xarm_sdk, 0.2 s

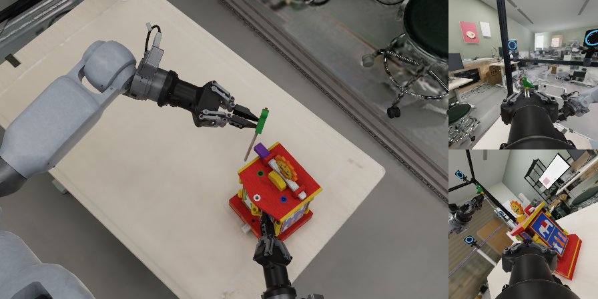R 434 223 153, 56 82 -7, 56 -44 -70, 0. L 480 315 394, 50 -84 -23, -86 -51 3, 12. Camera 106 -6 1335, 28 31 -91, 74 -67 0
right.set_servo_cartesian([433.8, 223.0, 152.6, -95.6, -45.1, -30.3])
right.set_gripper_position(0)
left.set_servo_cartesian([480.4, 315.1, 393.6, 173.6, -76.8, -52.9])
left.set_gripper_position(113)

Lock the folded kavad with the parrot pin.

right.set_servo_cartesian([433.8, 223.0, 152.6, -95.7, -45.1, -30.2])
left.set_servo_cartesian([447.8, 276.4, 404.4, 176.3, -81.6, -58.5])
left.set_gripper_position(0)
